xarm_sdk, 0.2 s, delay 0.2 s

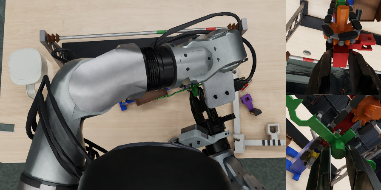R 241 -96 139, 94 34 0, 24 -67 70, 16. L 297 -75 231, 25 8 -96, -33 94 0, 20. Camera 109 20 821, 18 0 -98, 2 -100 0
right.set_servo_cartesian([240.9, -96.1, 138.7, 89.9, -45.3, 110.0])
right.set_gripper_position(165)
left.set_servo_cartesian([296.5, -75.2, 231.0, -179.7, 15.3, -160.4])
left.set_gripper_position(208)

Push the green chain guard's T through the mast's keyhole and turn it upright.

right.set_servo_cartesian([248.5, -93.5, 139.8, 89.6, -45.1, 110.3])
right.set_gripper_position(0)
left.set_servo_cartesian([296.5, -73.8, 230.0, -180.1, 15.3, -160.5])
left.set_gripper_position(0)
